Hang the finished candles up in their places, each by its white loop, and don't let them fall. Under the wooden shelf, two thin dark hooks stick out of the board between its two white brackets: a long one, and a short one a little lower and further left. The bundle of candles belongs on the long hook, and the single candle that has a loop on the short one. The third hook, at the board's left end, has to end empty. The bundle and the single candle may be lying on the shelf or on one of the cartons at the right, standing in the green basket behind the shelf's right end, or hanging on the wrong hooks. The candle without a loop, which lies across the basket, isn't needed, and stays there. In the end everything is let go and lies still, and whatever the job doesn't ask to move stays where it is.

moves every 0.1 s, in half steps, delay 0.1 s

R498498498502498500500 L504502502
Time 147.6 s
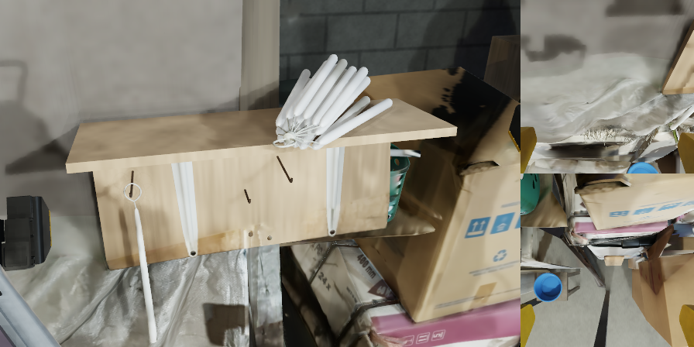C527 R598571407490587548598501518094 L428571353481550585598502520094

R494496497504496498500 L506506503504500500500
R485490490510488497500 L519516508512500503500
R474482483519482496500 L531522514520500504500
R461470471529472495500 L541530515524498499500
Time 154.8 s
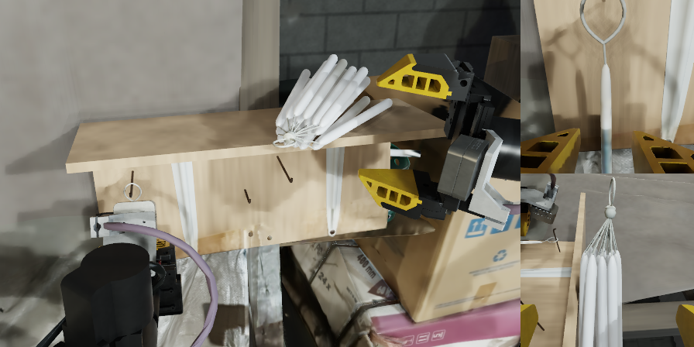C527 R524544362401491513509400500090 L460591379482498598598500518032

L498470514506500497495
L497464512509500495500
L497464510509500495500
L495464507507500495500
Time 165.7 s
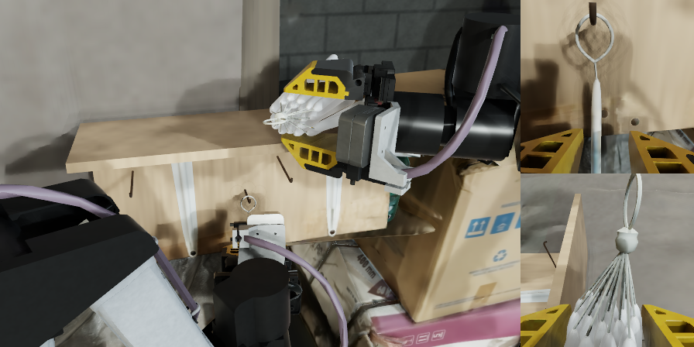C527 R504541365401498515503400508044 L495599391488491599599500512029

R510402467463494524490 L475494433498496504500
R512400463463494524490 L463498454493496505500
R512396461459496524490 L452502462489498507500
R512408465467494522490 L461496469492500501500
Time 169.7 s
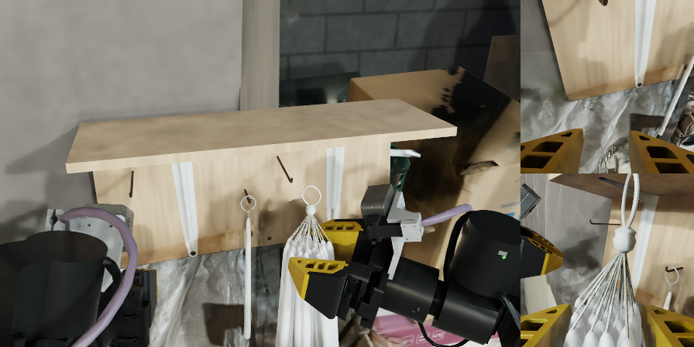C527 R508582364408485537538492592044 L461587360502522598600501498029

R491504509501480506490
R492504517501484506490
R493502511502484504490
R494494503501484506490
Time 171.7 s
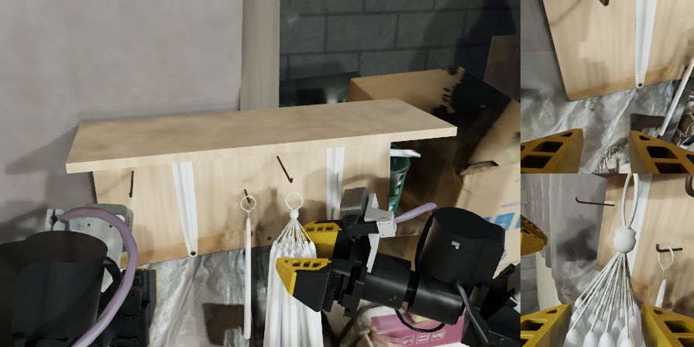C527 R505589374405486529530494595044 L461587360502522598600501498029

R502486498
R504488500
R502492500
hold
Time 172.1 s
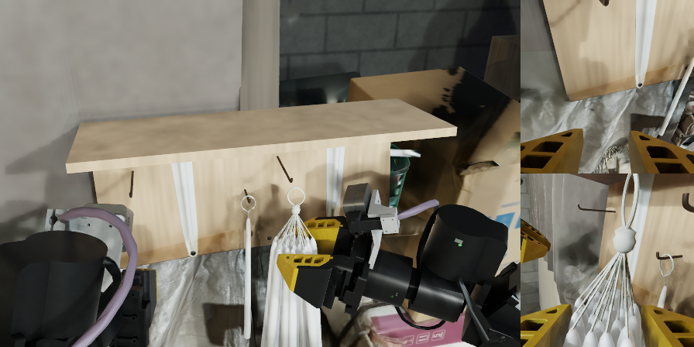C527 R505587373405484528529494595044 L461587360502522598600501498029

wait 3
R500502504
R499500506
R498498516
R495498524
R493502525
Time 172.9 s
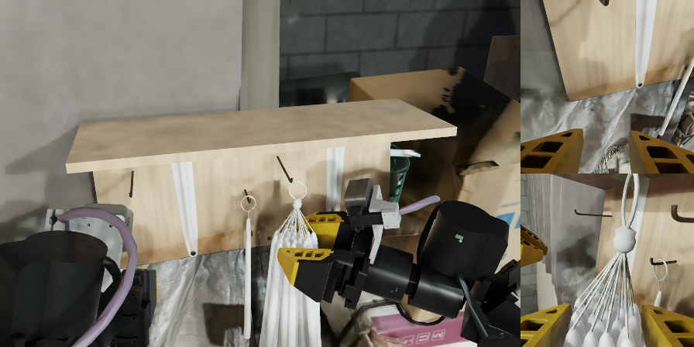C527 R505585375406482529530494595044 L461587360502522598600501498029

R491512523
R490522521497498494490
R490530521497498492490
R490530521497496492490
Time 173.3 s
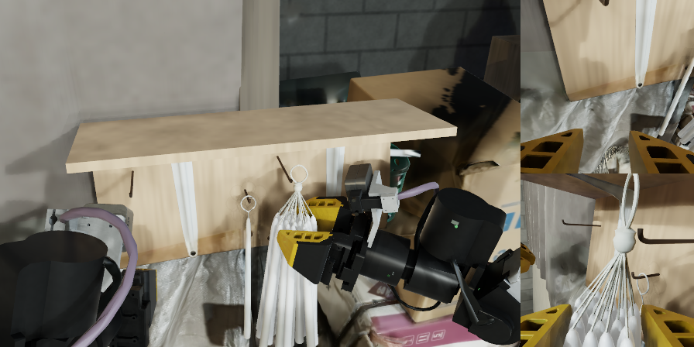C527 R505583379407480530532493595044 L461587360502522598600501498029

R490528521497496494490
R488528521497498494490
R489532523497500494490
R493532525495502493490
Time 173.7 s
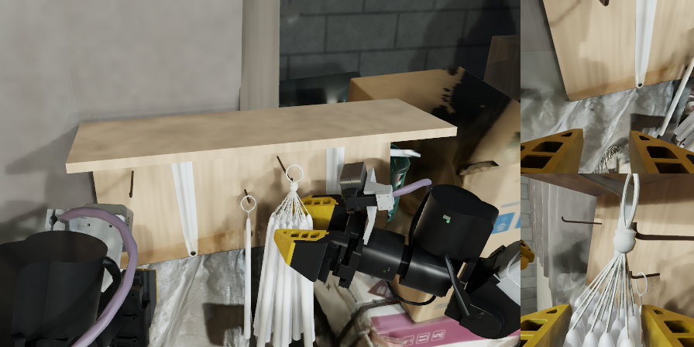C527 R504583381406480526528492596044 L461587360502522598600501498029

R495534526495504493490
R495534528494506495490
R495536530494506495490
R494538532493508493490
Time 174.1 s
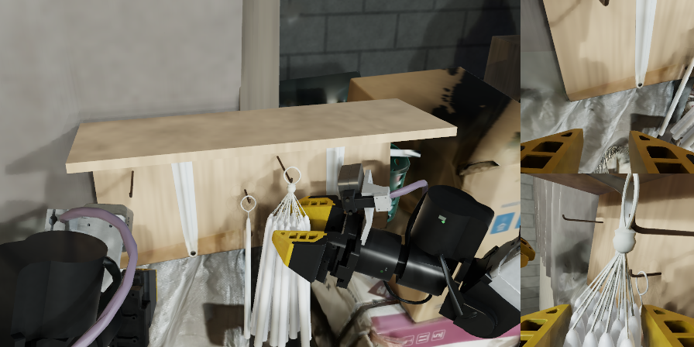C527 R503584381405479524526491596044 L461587360502522598600501498029

R496540532493510491490
R498538532491510491490
R499534526493510493490
R498530520493508493490
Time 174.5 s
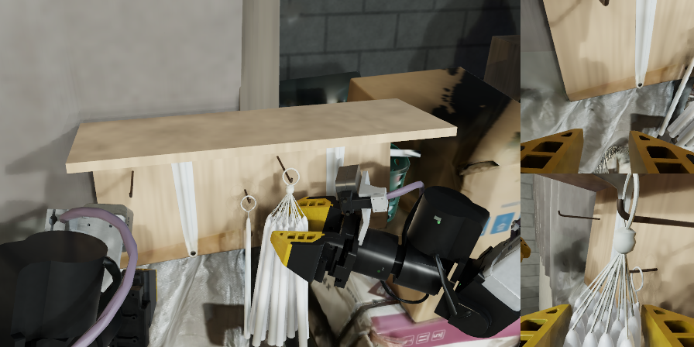C527 R503585383405480525527492596044 L461587360502522598600501498029

R496530514493506493490
R496526514495506493490
R499524512494504495490
R499516508
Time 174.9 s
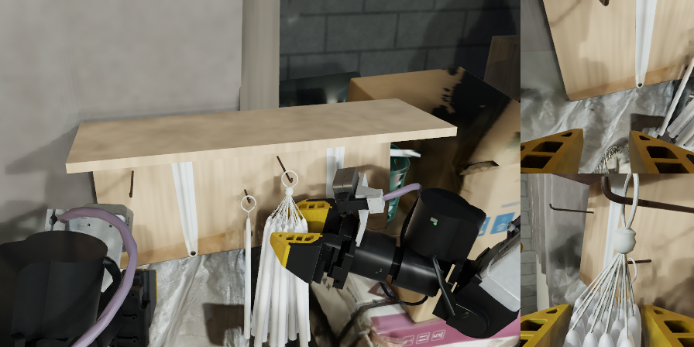C527 R503587385405482527528493596044 L461587360502522598600501498029

R500508504
hold
hold
hold
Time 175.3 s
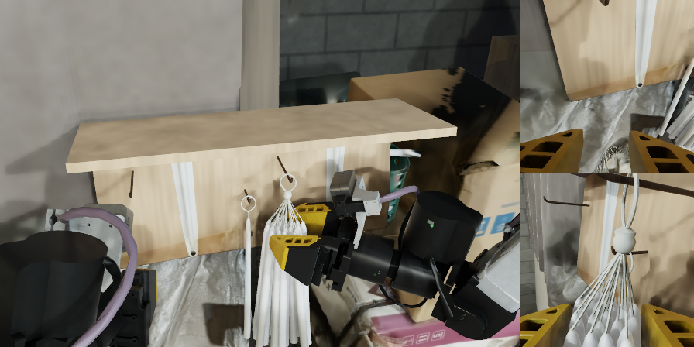C527 R503589385405483528529494595044 L461587360502522598600501498029

R500502498500500500514
hold
R506502497500500500516
R513518495497500494505
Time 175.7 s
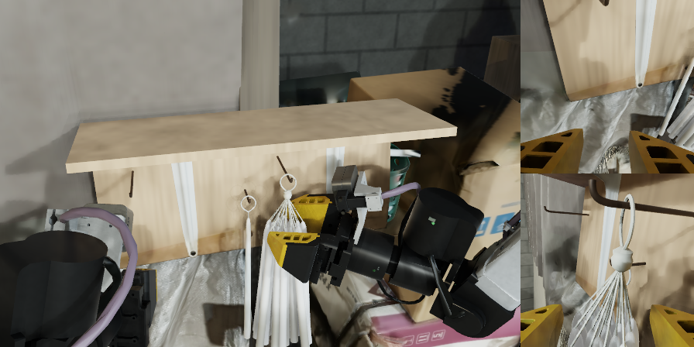C527 R503586386406480528530493595057 L461587360502522598600501498029

R534520488497500492507
R555518480495500491505
R574524470493500487500
R574532466492498483500
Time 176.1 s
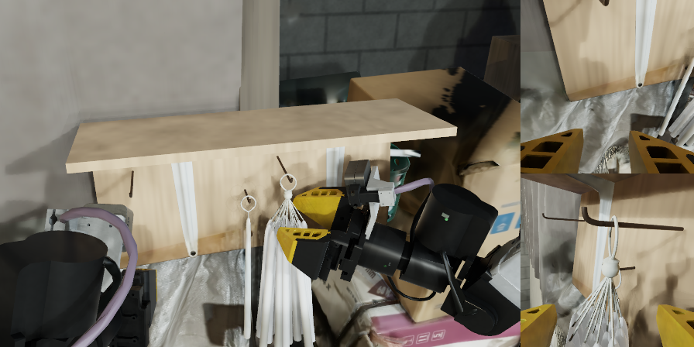C527 R507584386407480530532493594065 L461587360502522598600501498029

R566536467494498485500
R546536471495496487500
R537544472494494485500
R533548474492494483500
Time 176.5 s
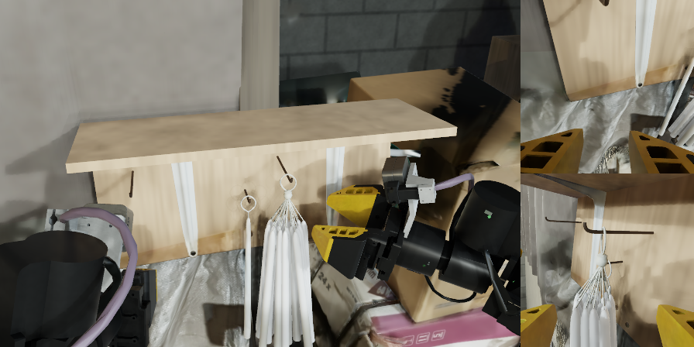C527 R517583384408482533535493593065 L461587360502522598600501498029

R533544474494494485500
R529542473495494487500
R525548475493494487500
R523550476494494485500
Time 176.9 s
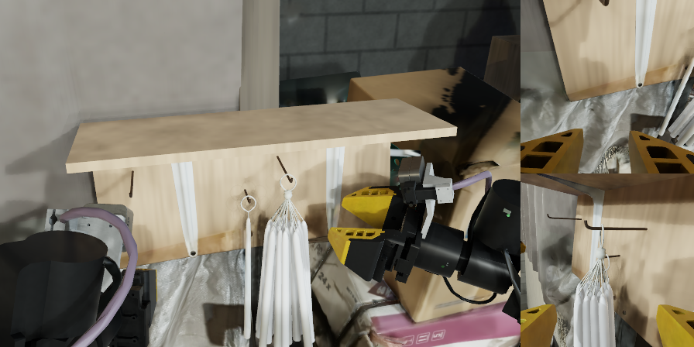C527 R522582382407484534536494593065 L461587360502522598600501498029

R519548478494494485500
R519548478493494487500
R519548478493494487500
R514552481493494487500
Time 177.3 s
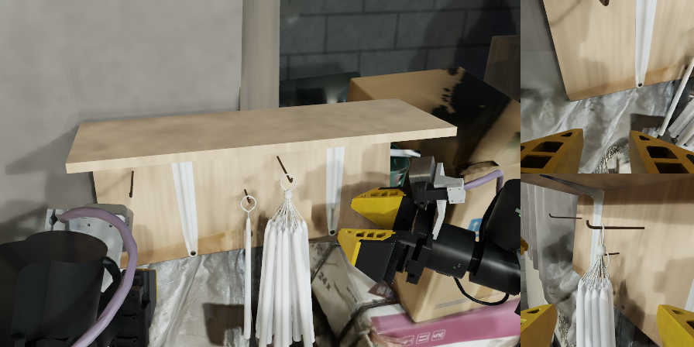C527 R524582381407485535536494593065 L461587360502522598600501498029

R508550483495494487500
R504552482493494487500
R504552482493494487500
R504550482493494487500
R504550482493494487500
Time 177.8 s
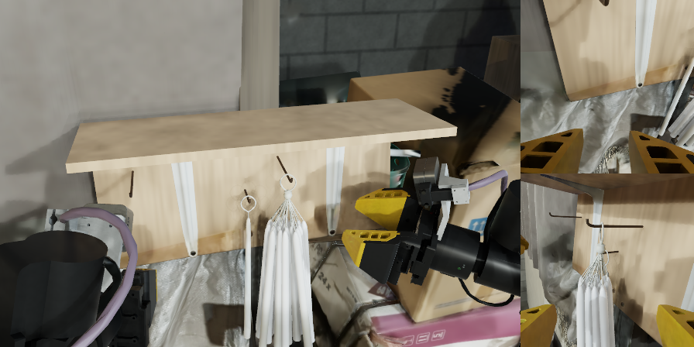C527 R525583381407486535536494593065 L461587360502522598600501498029

R502538486497494492500
R501520490499494494500
R499510494
R500504498
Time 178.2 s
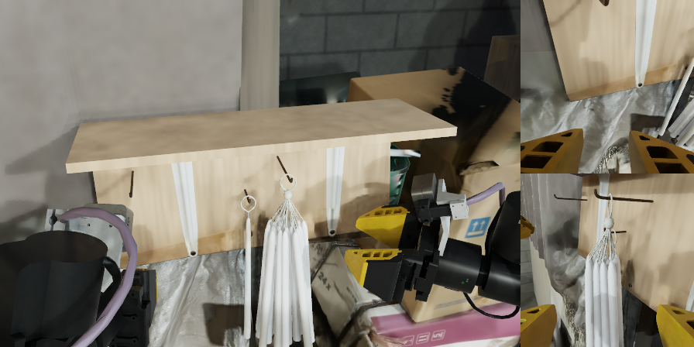C527 R526588379406491533533495594065 L461587360502522598600501498029

hold
hold
hold
hold
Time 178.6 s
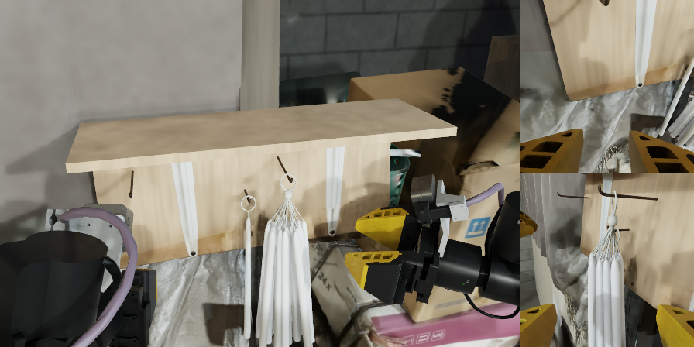C527 R526589379406491532532495595065 L461587360502522598600501498029

hold
hold
hold
hold
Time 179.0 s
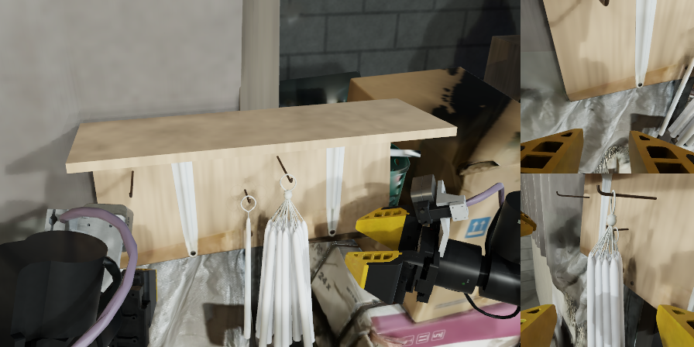C527 R526589379406492532532495594065 L461587360502522598600501498029

hold
hold
hold
hold
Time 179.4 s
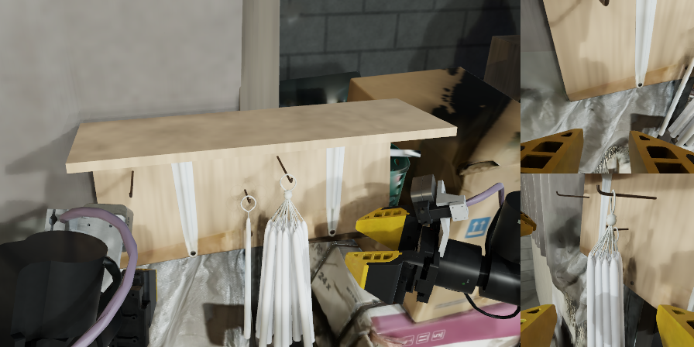C527 R526589379406492532532495594065 L461587360502522598600501498029

hold
hold
hold
hold
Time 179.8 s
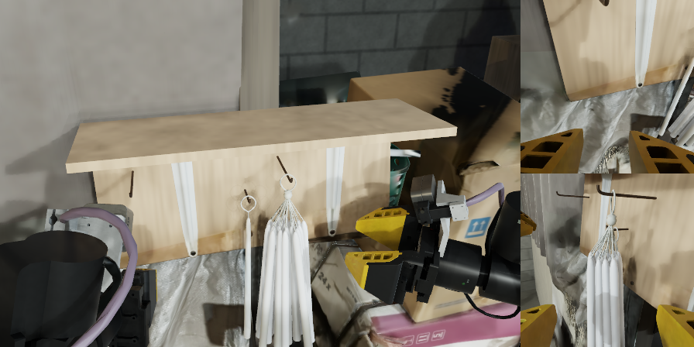C527 R526589379406492532532495594065 L461587360502522598600501498029

done
